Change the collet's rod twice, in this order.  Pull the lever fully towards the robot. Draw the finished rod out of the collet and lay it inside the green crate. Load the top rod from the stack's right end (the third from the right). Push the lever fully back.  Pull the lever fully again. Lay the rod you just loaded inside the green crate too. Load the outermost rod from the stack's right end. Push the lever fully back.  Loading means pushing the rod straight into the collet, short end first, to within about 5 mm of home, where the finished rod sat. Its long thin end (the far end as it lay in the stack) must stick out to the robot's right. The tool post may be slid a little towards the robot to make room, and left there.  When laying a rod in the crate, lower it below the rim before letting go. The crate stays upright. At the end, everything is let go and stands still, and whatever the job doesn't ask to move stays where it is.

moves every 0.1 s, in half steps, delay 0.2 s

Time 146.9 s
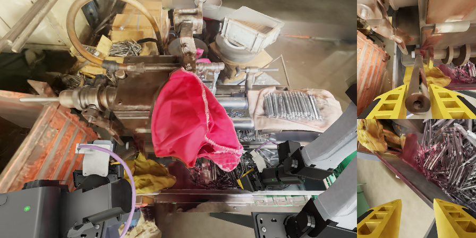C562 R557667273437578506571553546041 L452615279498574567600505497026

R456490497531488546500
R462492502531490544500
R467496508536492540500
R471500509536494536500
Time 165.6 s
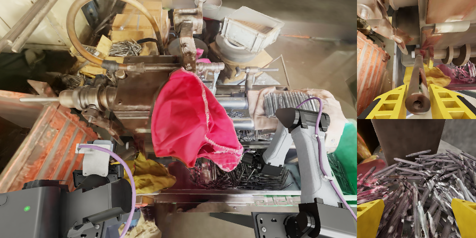C562 R552700312418538544545495589093 L452615279498575567600505497026

R498498462491498509500
R498498462491498509500
R498498462491498509500
R498498462491498509500
R498498462491498509500
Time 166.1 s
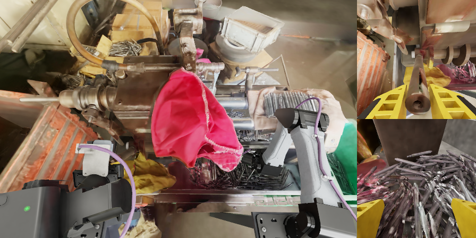C562 R552700312418538543544494589093 L452615279498575567600505497026

R498498464489500509500
R498498464489500511500
R498498464489500511500
R498498464489500509500
R503492454489498511460
R508484445489496511460
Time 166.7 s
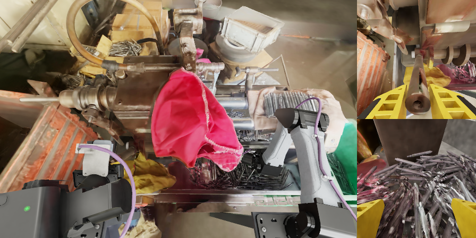C562 R552700312418537543544493590093 L452615279498575567600505497026

R515474437491496511460
R518466428490496513463
R519460434490498513473
R515460439492500513491
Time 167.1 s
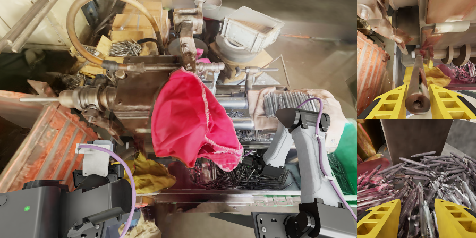C562 R553700307417537541541492591026 L452615279498575567600505497026

R507460438486502515500
R503462434480504518500
R501456436474506519500
R498452441472506521500
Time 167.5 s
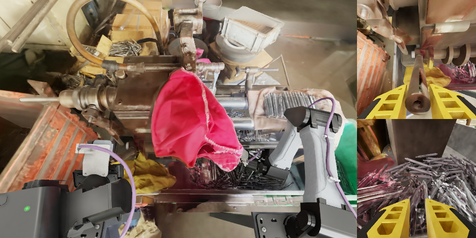C562 R554697303417537541540490591018 L452615279498575567600505497026

R497456451476506519500
R500464464480506518500
R503468472484506516500
R503470474486506515500
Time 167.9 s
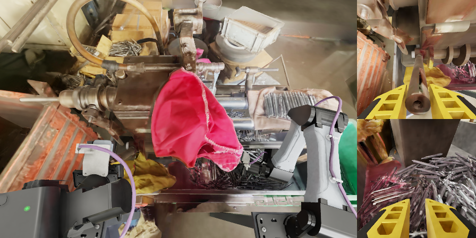C562 R554694299416537539541496591018 L452615279498575567600505497026

R503470474486506515500
R503470474486506515500
R503470476486506515500
R503470476486506515500
R505470476486506515500
R505470476486506515500
R503470476486506515500
R503470474486506515500
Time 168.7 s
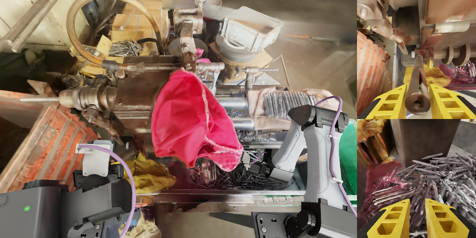C562 R554694298416537539541497591018 L452615279498575567600505497026

R503470476486506515500
R497456453475508521500
R491444433463508528500
R485432416452510531500
R482426411448508530500
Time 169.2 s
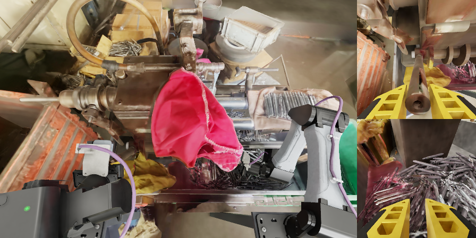C562 R553693296416537538542501591018 L452615279498575567600505497026

R476424405445508528500
R475424401443508526500
R477422397435510521500
R480422393428512516500
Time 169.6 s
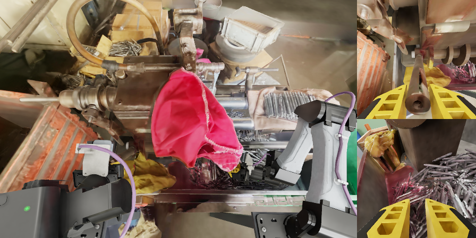C562 R551685288413538532542518589018 L452615279498575567600505497026

R491432398425512504500
R499442403424512496500
R510454409425514488500
R516462409426514482500
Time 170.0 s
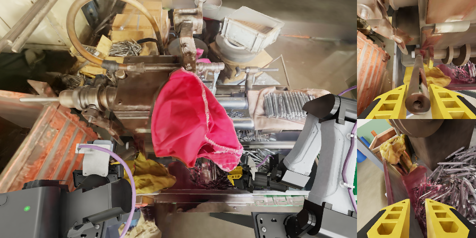C562 R550676279415545526544535583018 L452615279498575567600505497026

R519470416432514480500
R519478420440514481500
R519482424443514484500
R517484423447514486500
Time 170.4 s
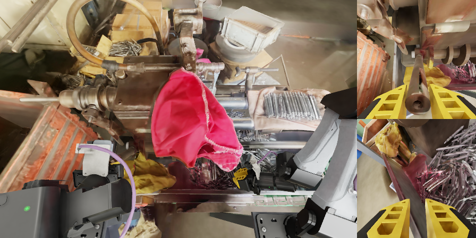C562 R554673277423560521552540575018 L452615279498575567600506497026

R516482427451514487500
R514480427455514489500
R510480427456514493500
R502482428460512500500
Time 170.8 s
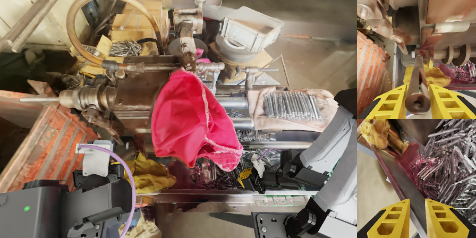C562 R560674276434573518561539569018 L452615279498575567600506497026

R498482427462512502500
R498480429464512502500
R501478434464512500500
R501478434464512500500
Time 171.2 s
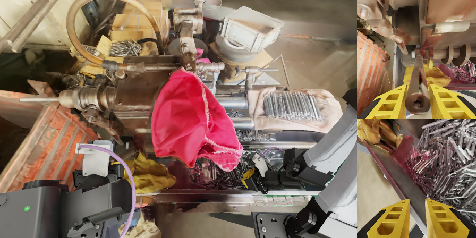C562 R563674276439578516565537566018 L452615279498575567600506497026

R496480431466512502500
R488480428467512506500
R484480428467510508500
R482480430469510511500
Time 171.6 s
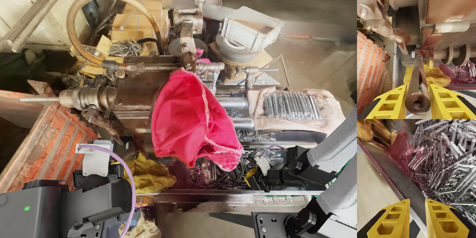C562 R566674277443581516568535564018 L452615279498575567600506497026

R481480434471508511500
R481480434472508513500
R481480434472508513500
R479480433472508513500
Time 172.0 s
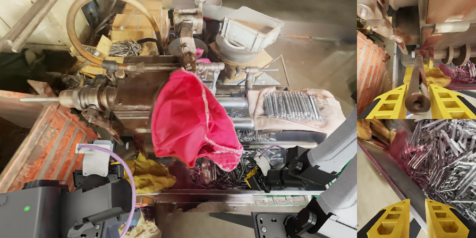C562 R566674276444581515569535563018 L452615279498575567600506497026

R479480433473508511500
R479480433473508511500
R479480433473508511500
R479480435473508511500
R479480435472508513500
R481480436473508511500
R481480436473508511500
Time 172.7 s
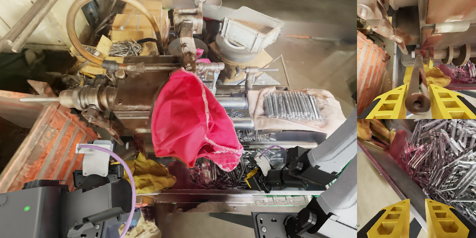C562 R566674276444582515569536562018 L452615279498575567600506497026

R500500500500500500500
hold
R499498494
R495496471487506505500
R491494457483506508500
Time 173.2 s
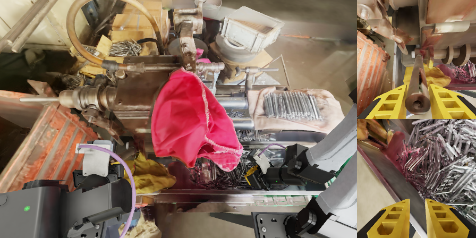C562 R567675281446582520569529567018 L452615279498575567600506497026

R488494448479506510500
R486494448479506510500
R490482445471520507500
R494470443465534504500
R498460443460546502500
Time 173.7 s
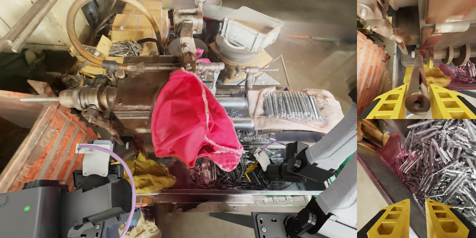C562 R568675282447582521570528566018 L452615279498575567600506497026

R498456441456552499500
R499460437452556501500
R500464430447558502500
R501466422445560502500
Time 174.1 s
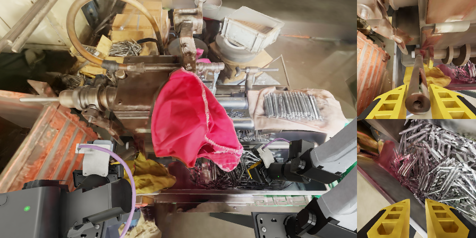C562 R569668284455585526582528550018 L452615279498575567600506497026

R499470417443560502500
R497472415441558504500
R498476411439560503500
R502476412441560502500
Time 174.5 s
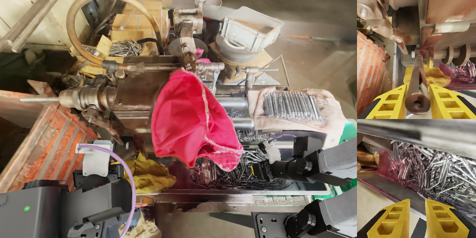C562 R570661284463589528592531525018 L452615279498575567600506497026

R504478412441560502500
R506480410440560499500
R508484408440560499500
R513482417442560498500
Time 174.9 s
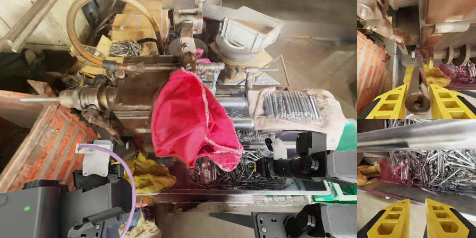C562 R571656284469592526595531502018 L452615279498575567600506497026

R519480424444562496500
R545466422447554492500
R570450417449546490500
R596436412451538489500
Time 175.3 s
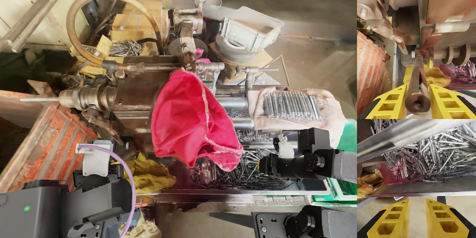C562 R573650282477596518592528472018 L452615279498575567600506497026

R605434403451528489500
R602436397451518492500
R594436394450512494500
R596444400452506497500
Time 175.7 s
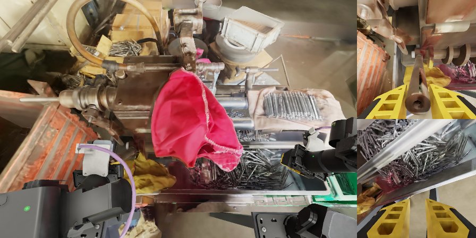C562 R591640283488598516586518451018 L452615279498575567600506497026

R595456406452502501500
R596478412451492505500
R597490420455480507500
R598502430459472509500
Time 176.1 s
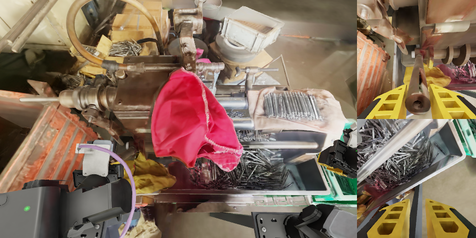C562 R616629280500600505582503443018 L452615279498575567600506497026

R602506435463470510500
R603510439465470510500
R603510439465470510500
R601516441465470510500
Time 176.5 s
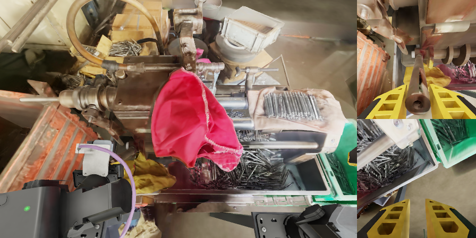C562 R639630280506600497588493453018 L452615279498575567600506497026

R599522443464470512500
R591540446464470514500
R586554451464470514500
R573574456464468514500
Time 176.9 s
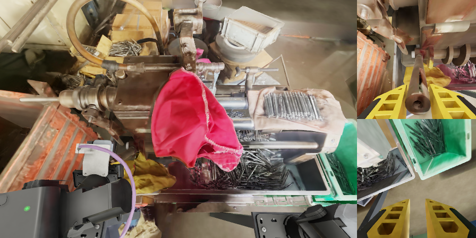C562 R662632283514599491593484467018 L452615279498575567600506497026

R569588461466468514500
R564600467470468513500
R567606473473470509500
R565610475475470507500
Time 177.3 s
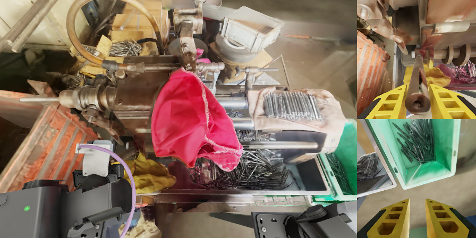C562 R676642286516598486597481482018 L452615279498575567600506497026

R567610477475472505500
R538578462477480508500
R510546449479490512500
R489518440480496514500
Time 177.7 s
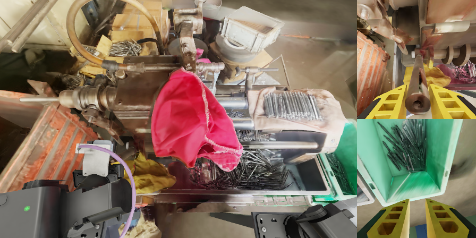C562 R691661293524596485597476499018 L452615279498575567600506497026

R487510440480500514500
R481514437480500516500
R477518435480502516500
R473520435480502518500
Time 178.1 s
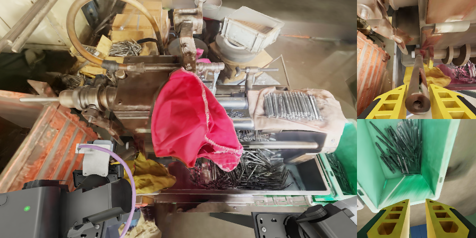C562 R692660293525596485597475501018 L452615279498575567600506497026

R473520435480502518500
R473520435480502518500
R473522435480502518500
R473522435480502518500
R473520435482502518500
R473520437482504518500
R500500500500500500500
hold
R497502494
R493506471495504508500
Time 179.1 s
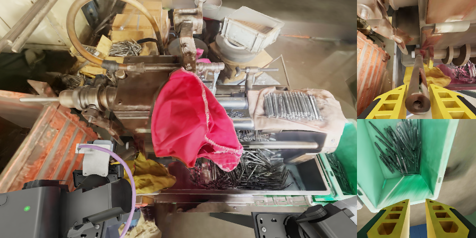C562 R693660296528595487596472503017 L452615279498575567600506497026

R491508453493506511500
R490510447490508513500
R490510447490508513500
R490510445490508513500
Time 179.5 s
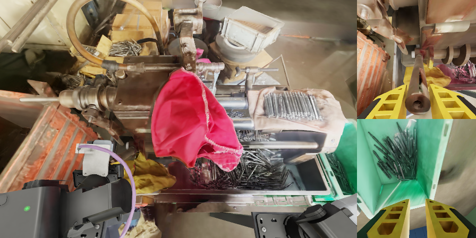C562 R694659300531594489595469505017 L452615279498575567600506497026

R488512442490508513500
R486514442490508513500
R486514444489508513500
R484514442488508515500
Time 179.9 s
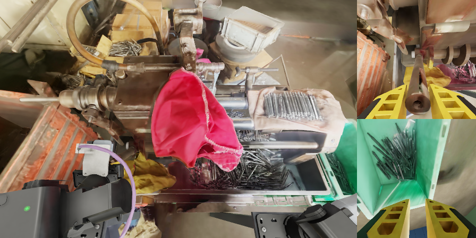C562 R694659300532594489595469505017 L452615279498575567600506497026

R484514442488508515500
R485514440490508515500
R481558436484504518500
R469638420475496521500
R457678413471492525500
R456656411471494525500
R461594415475498521500
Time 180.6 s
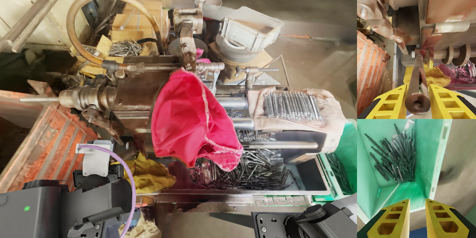C562 R694669300531594489595469507017 L452615279498575567600506497026

R480534427480502514500
R489510434485504510500
R485512432483504512500
R483512432483504512500
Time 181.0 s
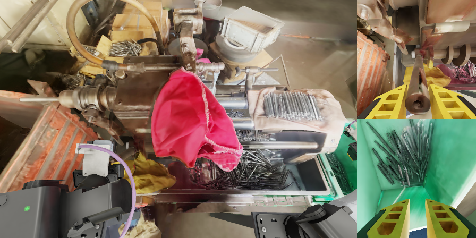C562 R691680298528595487596474511017 L452615279498575567600506497026

R481512432482504514500
R482512430482504514500
R480512429482504514500
R480512429482504514500
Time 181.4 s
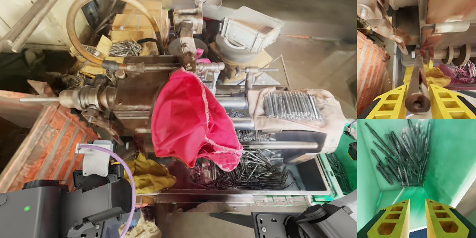C562 R692680298528595487596473511017 L452615279498575567600506497026

R480512429482504514500
R480512429482504514500
R478514429480504514500
R479512437482504514500
R480510441485504512500
R480510445487504513500
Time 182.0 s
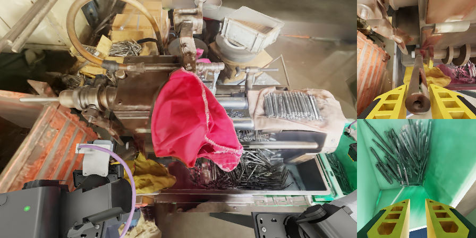C562 R692680297529595486596473511017 L452615279498575567600506497026

R480510445487504513500
R478510445487504513500
R478510445486504515500
R478510445486504515500
R480508445487504513500
R482508448487504513500
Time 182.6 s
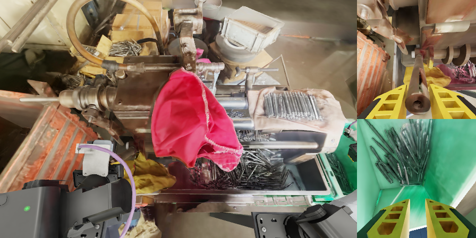C562 R691680296528595485596473512017 L452615279498575567600506497026

R482508448487504513500
R482508448487504513500
R482508448487504513500
R482508448487504513500
R481508452487504513500
R478508463489502511500
R480506480493500509500
R481506490495500508500
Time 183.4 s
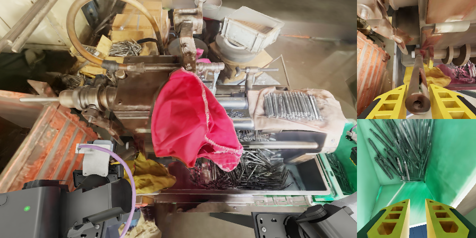C562 R691680291526595481596476510017 L452615279498575567600506497026

R487502494497500506500
R487502494
R489502495
R489502495
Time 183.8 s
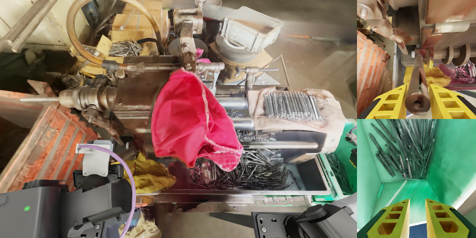C562 R691681290525595481597477511017 L452615279498575567600506497026

R488502497
R488502497
R488502497
R488502497
R488502497
R488502497
R488502497
R490502497
R492502497
R492502499
R494502499
R490530503504496502500
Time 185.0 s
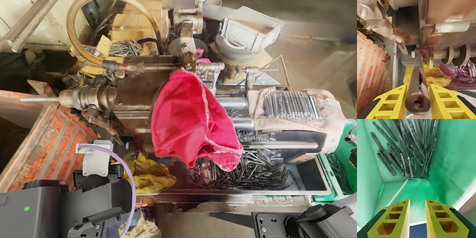C562 R690681290524595480597478511017 L452615279498575567600506497026

R485560506508494505500
R485560506508494505500
R485580510511494505500
R482596514515492506500
R484582514515494506500
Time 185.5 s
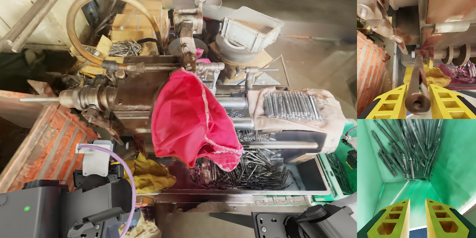C562 R689685289523595480597479513017 L452615279498575567600506497026

R482590516517492506500
R486588519519492506500
R490576519518494504500
R492574519518494504500
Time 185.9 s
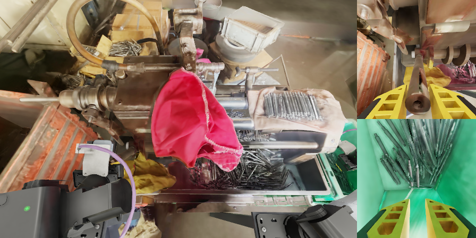C562 R686695290521596483597481514017 L452615279498575567600506497026

R499562524518494502500
R509550527520494498500
R511546525518496498500
R511542523514498498500
